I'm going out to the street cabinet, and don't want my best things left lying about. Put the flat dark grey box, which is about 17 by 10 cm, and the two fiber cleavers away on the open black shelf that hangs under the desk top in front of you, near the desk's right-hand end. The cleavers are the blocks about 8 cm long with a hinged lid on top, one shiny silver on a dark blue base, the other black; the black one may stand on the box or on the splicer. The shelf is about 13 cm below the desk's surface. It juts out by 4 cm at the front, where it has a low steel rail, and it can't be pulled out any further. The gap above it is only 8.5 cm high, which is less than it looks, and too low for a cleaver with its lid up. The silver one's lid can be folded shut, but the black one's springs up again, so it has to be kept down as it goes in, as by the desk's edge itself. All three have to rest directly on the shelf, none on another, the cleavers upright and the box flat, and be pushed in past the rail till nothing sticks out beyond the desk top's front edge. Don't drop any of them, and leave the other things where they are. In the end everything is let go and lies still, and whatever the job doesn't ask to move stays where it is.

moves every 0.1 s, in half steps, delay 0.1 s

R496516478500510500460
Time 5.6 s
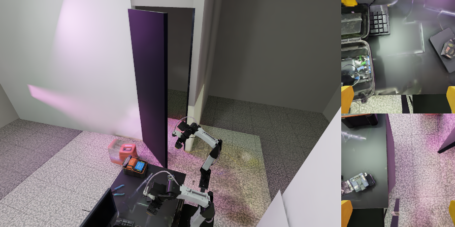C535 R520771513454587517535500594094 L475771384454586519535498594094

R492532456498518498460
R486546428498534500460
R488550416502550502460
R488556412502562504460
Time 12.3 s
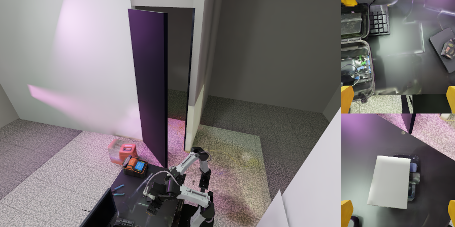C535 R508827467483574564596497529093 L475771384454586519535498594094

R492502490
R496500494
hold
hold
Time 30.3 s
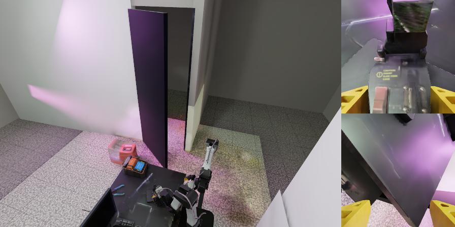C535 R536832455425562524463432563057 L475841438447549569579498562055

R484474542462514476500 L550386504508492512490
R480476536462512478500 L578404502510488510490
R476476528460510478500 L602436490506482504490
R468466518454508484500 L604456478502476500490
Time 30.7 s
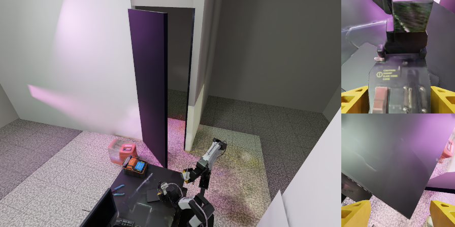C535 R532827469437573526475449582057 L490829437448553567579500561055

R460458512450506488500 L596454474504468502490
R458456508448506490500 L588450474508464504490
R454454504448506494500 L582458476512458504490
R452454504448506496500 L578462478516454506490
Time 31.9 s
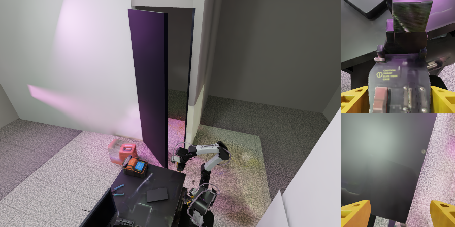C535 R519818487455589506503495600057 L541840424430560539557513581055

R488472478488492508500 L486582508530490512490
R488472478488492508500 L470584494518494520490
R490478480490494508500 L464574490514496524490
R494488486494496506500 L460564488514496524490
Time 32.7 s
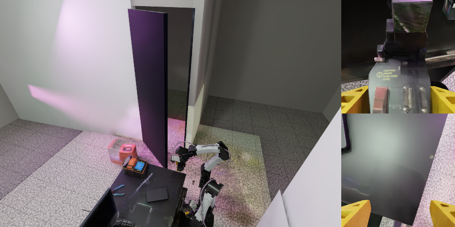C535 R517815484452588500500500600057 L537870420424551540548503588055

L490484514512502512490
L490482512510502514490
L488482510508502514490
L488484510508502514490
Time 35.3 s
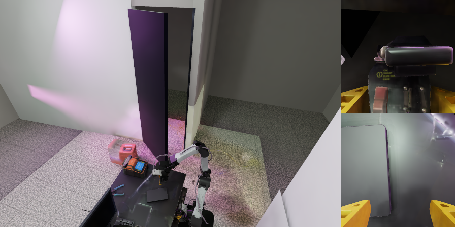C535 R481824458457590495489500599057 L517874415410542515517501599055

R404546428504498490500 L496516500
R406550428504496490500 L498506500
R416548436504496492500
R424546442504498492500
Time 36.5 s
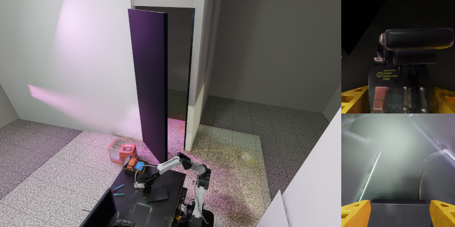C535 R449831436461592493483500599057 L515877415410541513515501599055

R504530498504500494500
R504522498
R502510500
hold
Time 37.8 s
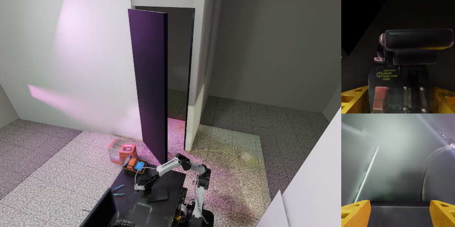C535 R450835435464593495483499598057 L515877415410541513515501599056

L500500500500500500515
L502506498
L502508496498498494500
L502508496498498494500
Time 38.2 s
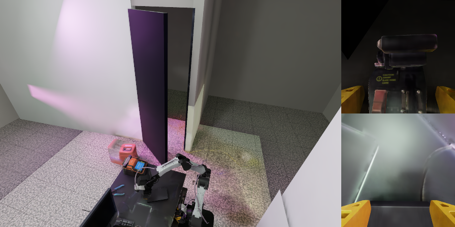C535 R450835435464593495483499598057 L515876416409539514516501599072

L520504496492504494500
L536500494488510492500
L552500496482518492500
L564502508482522492500
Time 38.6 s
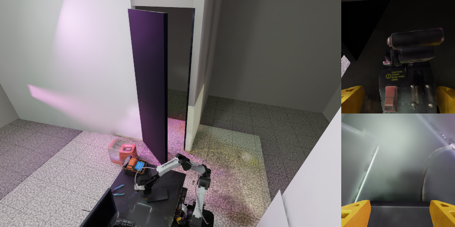C535 R450835435464593495483499598057 L517875413409539514519511597072

L562506512484520494500
L556508514488516494500
L544510508490510494500
L536510502490508494500
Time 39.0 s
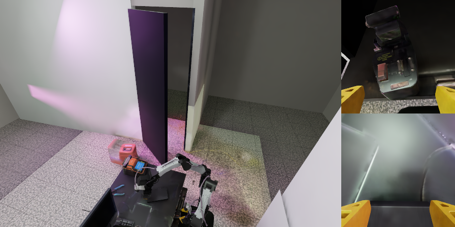C535 R450835435464593495483499598057 L525875414411541520532524592072

L524510498494504494500
L514508496496500496500
L508506496
L508506498
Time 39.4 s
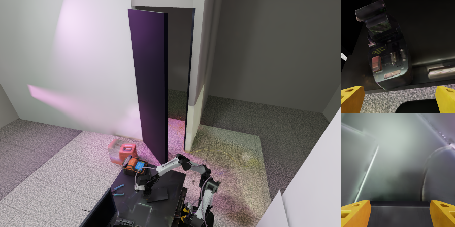C535 R450835435464593495483499598057 L528875414412542522535526590072

L506506496
L506506496
L506504496
L504502498
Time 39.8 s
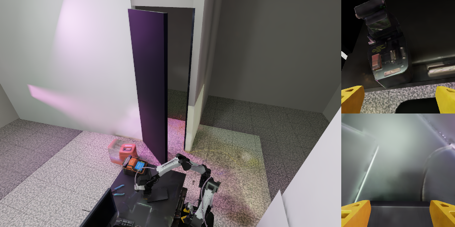C535 R450835435464593495483499598057 L528876414412543521535527590072

hold
hold
hold
L500500502468516506460
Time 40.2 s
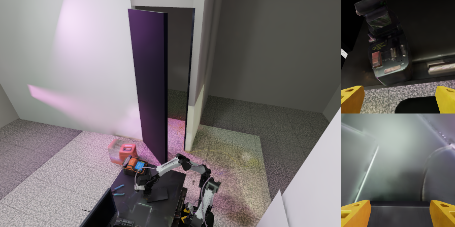C535 R450835435464593495483499598057 L528876414412543521534526590072

L500500502436534514460
L500500502408548520460
L500500502394554524468
L500498500388556526479
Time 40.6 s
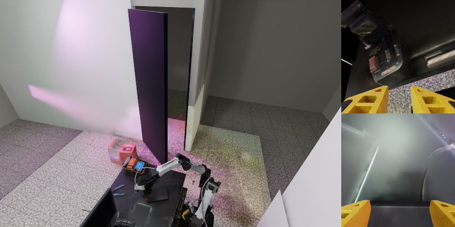C535 R450835435464593495483499598057 L529876414413544521544552574011

L500498500384558526500
L500498502384558526500
L500498502382560528500
L482500502414538512500
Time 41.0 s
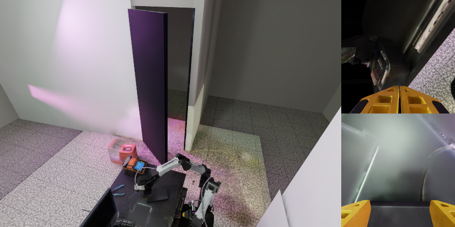C535 R450835435464593495483499598057 L529876413413545520549585522000

L464502500446516498500
L442498498470496492500
L430490496478490490500
L428488500484492494500
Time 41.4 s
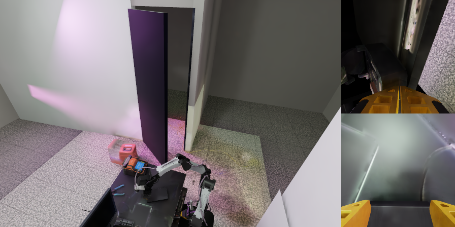C535 R450835435464593495483499598057 L523878413415552514552586498000

L426488498484494500500
L430486494482498504500
L434488494482498504500
L456492492482500504500
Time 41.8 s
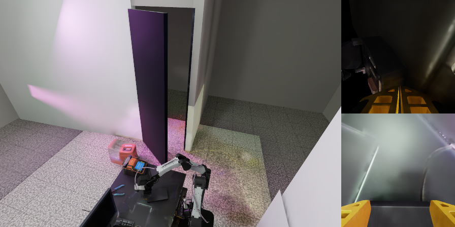C535 R450835435464593495483499598057 L512878414416555507555584501000

L476492494484504504500
L490492496490504504500
L490492496494500504500
L490492496
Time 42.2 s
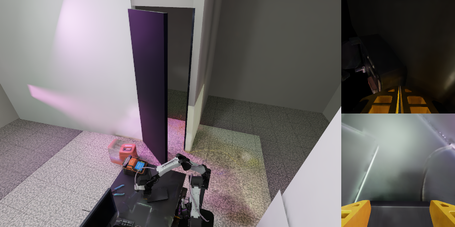C535 R450835435464593495483499598057 L509878413417555505555584495000

L490492498
L492492498
L494492498
L496492500
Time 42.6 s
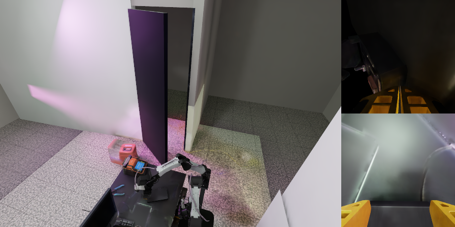C535 R450835435464593495483499598057 L509878413416555504555584494000

L496492500
L498492502
L498494502
L500494504
L500494504
L500494504
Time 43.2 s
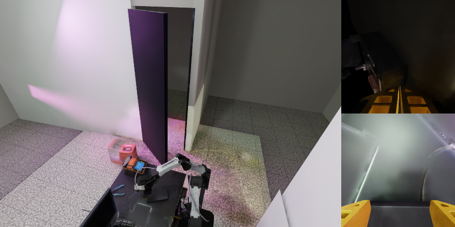C535 R450835435464593495483499598057 L508878413416554503554584494000

L500496504
L500498504
hold
hold
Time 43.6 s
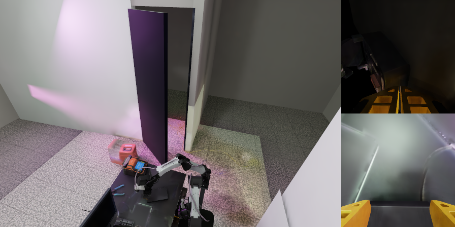C535 R450835435464593495483499598057 L508878413416554503554584495000

R482518498498502504500 L524496500502504500500
R464538496498502508500 L546494500502508502500
R464560498498502506500 L578494510508510502500
R478586502 L598498520518510500500
R518598512504502488500 L606488534530508496500
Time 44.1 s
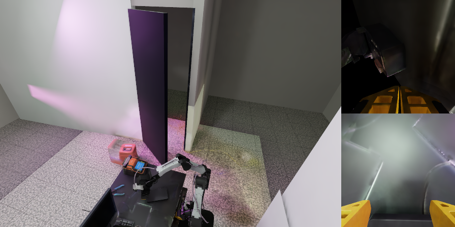C535 R445834434456590492483500599057 L515874410413549505547586481000

R554596518506502482500 L606482536532504492500
R582576522506502478500 L588462544528502486500
R584526518502502482500 L574444556526502482500
R586496516502504484500 L562430560518504486500
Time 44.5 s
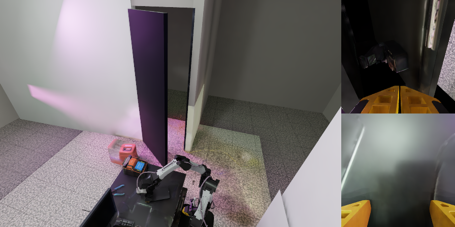C535 R452848436464593495483499599057 L528867416412544518541590482000

R588496514500506482500 L560426558510508492500
R588504524500520480500 L558434548506508502500
R586510532500532478500 L556438542506506510500
R584512538498544478500 L550454532508502510500
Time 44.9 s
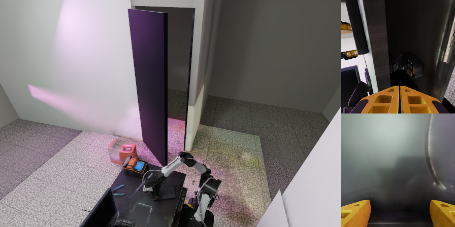C535 R468846440473596498488499599057 L537851426412542524539591485000

R582512540498550480500 L544466526510500508500
R574510534498552486500 L530490514508498504500
R568508532500550490500 L518510506
R556508526500544494500 L510520498
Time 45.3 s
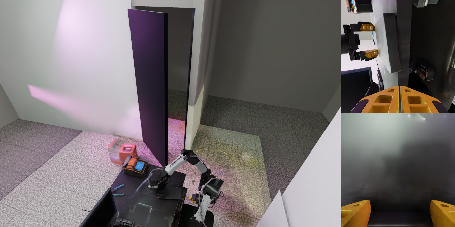C535 R482846445483599502509499600057 L542843430411535528533594489000

R544508520502538496500 L508518496
R526506512502526498500 L508518496
R512506506502516500500 L508518496494498498500
R504506504502508500500 L506516494494498498500
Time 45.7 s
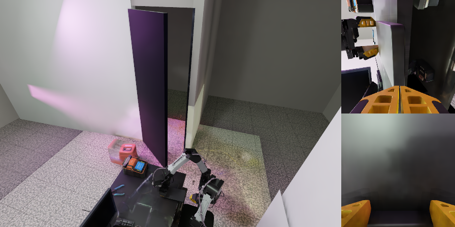C535 R489846448486599505525499597057 L543843431411534529533594490000

R502506502 L504512494
R502506502 L504510494
R500506502 L502508496
R502506502 L502504498
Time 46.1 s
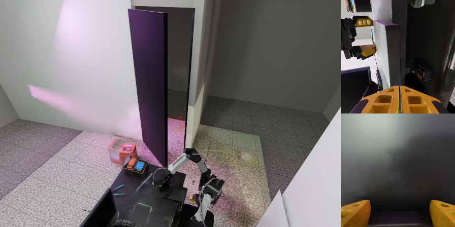C535 R489846448486599505528499596057 L543845430410535527533594489000

R500506502
R500506502
R500506502
R500504502
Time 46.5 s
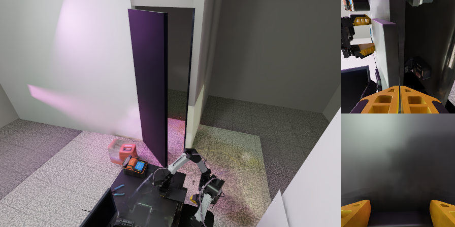C535 R489846448486599506528498596057 L543845430411536527534593489000

R500504500
R500504500
R500504500
hold
hold
R500504500
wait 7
R494480502 L500500500500500500540
R488456504 L498500500500500500540
R484426516498500504500 L500500500500500500540
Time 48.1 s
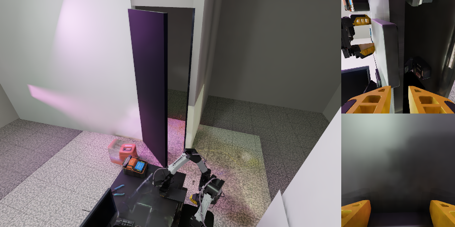C535 R490846448487599507528497596057 L543845430411536527534593488028

R480404528498500510500 L498500500500500500539
R498394560498498518500 L498498500500500500530
R508380590498498526500 L498498500500500500510
R528380614500498528500 L484498506502498506500
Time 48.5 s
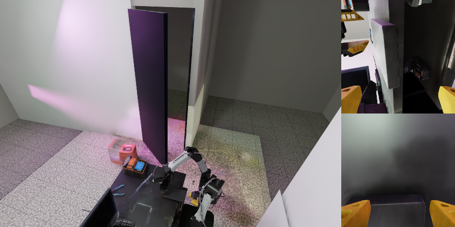C535 R491837453488599508528496596057 L543845430411536527534593488078

R542398620504496524500 L468498510504494512500
R552412618508494520500 L454496516504494518500
R556418616508492516500 L444494522506492520500
R552422606508492516500 L444492522508496518500
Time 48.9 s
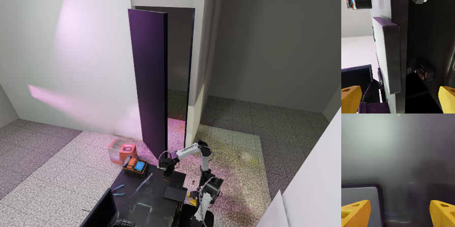C535 R497822471476597508531500595057 L539846431408532524530595489078

R546428594506492516500 L446492522508500516500
R540444572504490512500 L450494518506502512500
R536456556502490510500 L450494510498504514500
R526472530500490506500 L462490500492504514500
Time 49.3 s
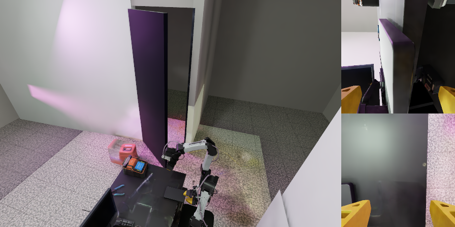C535 R503812487468594513532498595057 L532846435406526523526596496078

R518482510498490504500 L478488498492504512500
R514488498496492502500 L488488498496504508500
R512490498496494502500 L490492496498502506500
R512488500496496502500 L490492494
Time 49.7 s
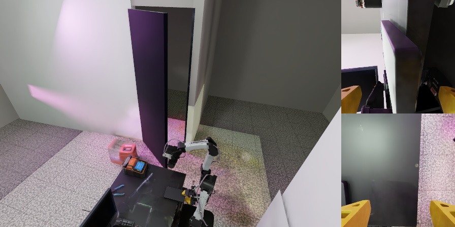C535 R504810490467594513529497596057 L529846436406524524523597494078

R512488500496496504500 L490494494
R508490500 L490494494
R506492498 L494496496
L498496498
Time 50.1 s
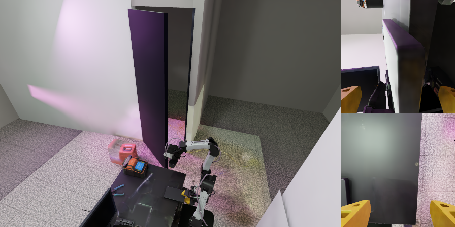C535 R505809490466593511527498596057 L528846435406522524521598493078

hold
hold
hold
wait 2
L500492500500500498460
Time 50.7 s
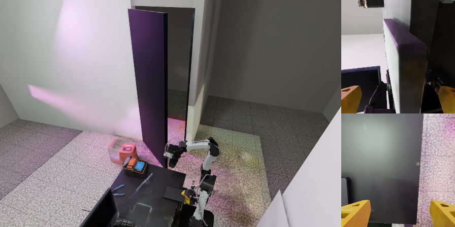C535 R505809489466593511527499596057 L528845435405522524521598492078

L500488500500500498460
L500484502500500498460
L502482502500500498462
L500480502500500500472
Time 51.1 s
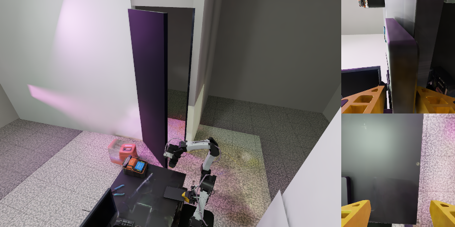C535 R505809489465593511527499596057 L528844435406522525521598493024

L500482500500498498480
L500484500500498498480
L502482502502500498481
L502472502
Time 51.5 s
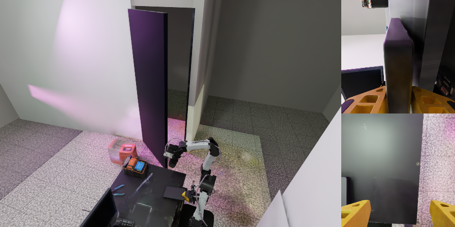C535 R505809489465593511527499596057 L528841435405521525520598492020

L502462500
L500452502
L500448502
L502462504
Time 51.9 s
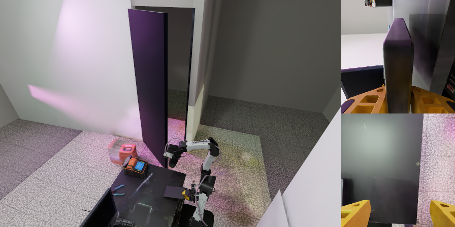C535 R505809489465593511527499596057 L528836434405522524521597492019

L502480506
L502492506
L502494506
L502494506
L502492506
L502494506
L502494506
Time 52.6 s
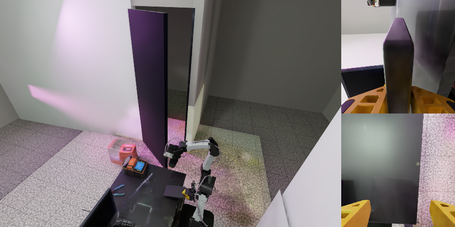C535 R505809489465593511527499596057 L528833434406523524521597492019

L502494506
L502494506
L502496506
L502498506
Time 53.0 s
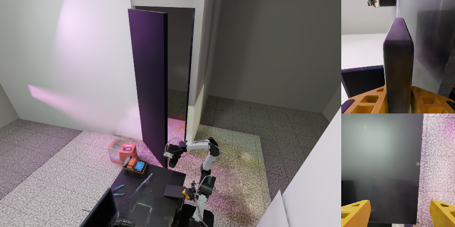C535 R505809489465593511527499596057 L528832434406523524521597492019

L502498506
L502498506
L500498504
hold
hold
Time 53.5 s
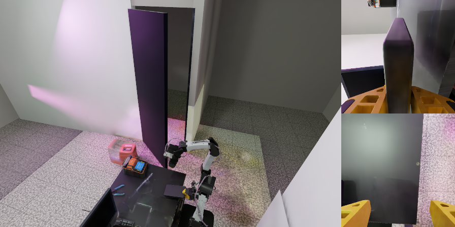C535 R505809489466593511527499596057 L528832435406523524521597493019

hold
hold
hold
L522492492498502494490
L542482484496504490490
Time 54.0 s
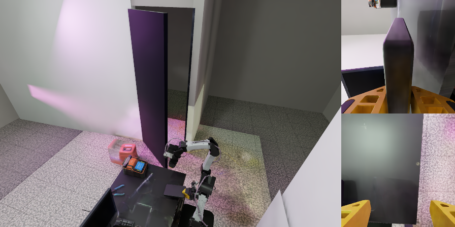C535 R505809489466593511527499596057 L528832435406522525521597493019

L576472470496506480490
L602472460500506472490
L614482448500504468490
L616494438500500466490
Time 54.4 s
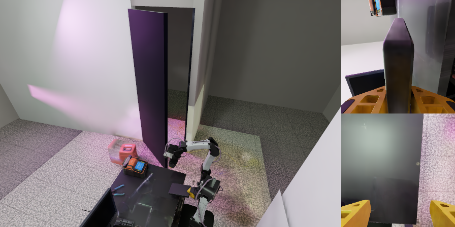C535 R505809489466593511527499596057 L540824432409528532524596485019

L610518430496496466490
L604534428492494464490
L564570442488490468490
L526600454486486472490
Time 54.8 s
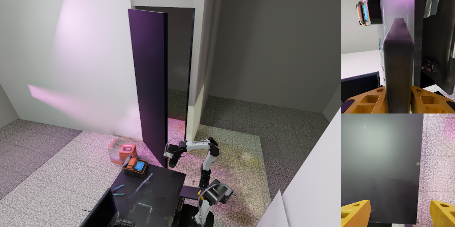C535 R505809489466593511527499596057 L557824426416540538536592483019

L498612466482486480490
L480612464474490492490
L472598466472494500490
L472582468474496502490
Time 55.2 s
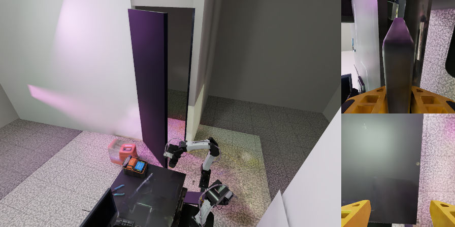C535 R505809489466593511527499596057 L563839424425556536555582486019

L474556468476496506490
L476536470480496508490
L478526472482496508490
L480524474486496508490
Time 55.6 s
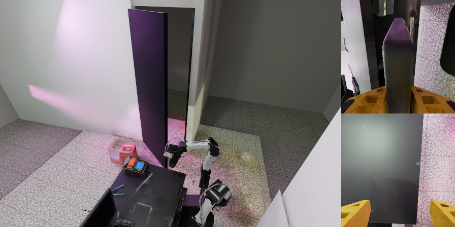C535 R505809489466593511527499596057 L562845424426559533556581482019

L480524474486496506490
L482524474486496506490
L486518478488496506490
L492512486492498502490
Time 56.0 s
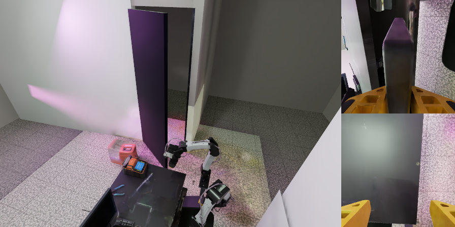C535 R505809489466593511527499596057 L561847422425558530554581479019

L496504492
L498502496
hold
hold
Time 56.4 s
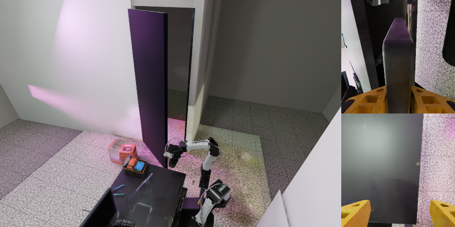C535 R505809489466593511527499596057 L560848420424558528554581477019

hold
L488512506504500508490
L476526512508498516490
L460540518510498526490
L450542524516498532490
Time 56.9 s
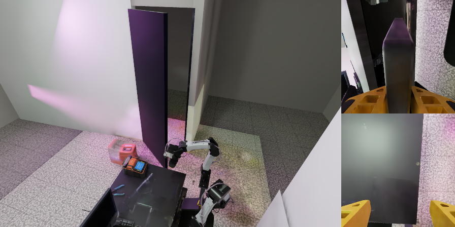C535 R505809489466593511527499596057 L558852420421556527551583478019

L450538530518500530490
L452534534520502528490
L458530538522504524490
L460528540520504522490
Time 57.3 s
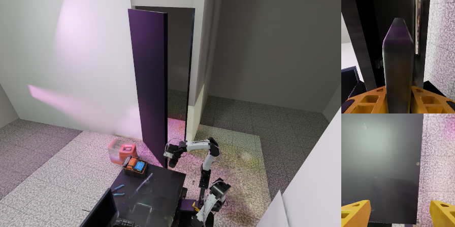C535 R505809489466593511527499596057 L549859422413543526539590480019

L464526542520506518490
L462524542518508518490
L462524542516508518490
L460524540514508518490
